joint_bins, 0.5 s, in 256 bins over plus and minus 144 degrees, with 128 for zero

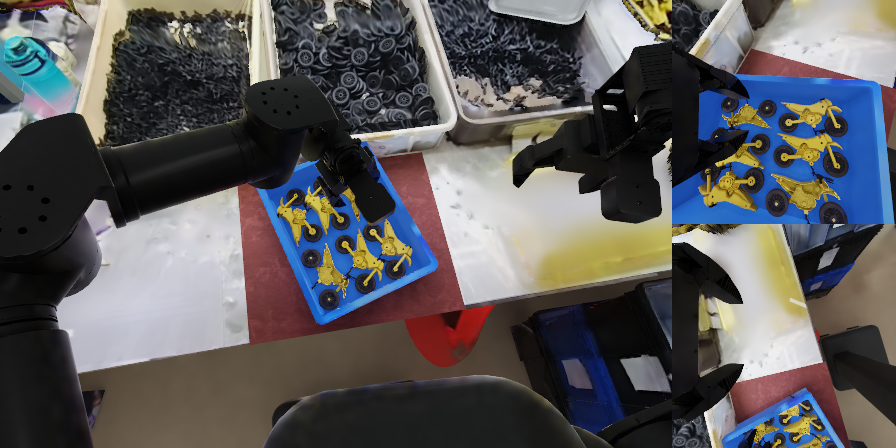R joints 39 -110 -37 -100 2 -51 72, 375 -362 145, 0 0 -100, 28 96 0, 94. L joints 81 165 68 -84 5 -1 -58, 471 -66 36, 8 -20 -98, -36 91 -21, 57. Camera 152 23 701, 36 -6 -93, -16 -99 0

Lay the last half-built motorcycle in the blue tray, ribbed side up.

128 128 128 128 128 128 128 254 119 128 132 127 135 127 115 255
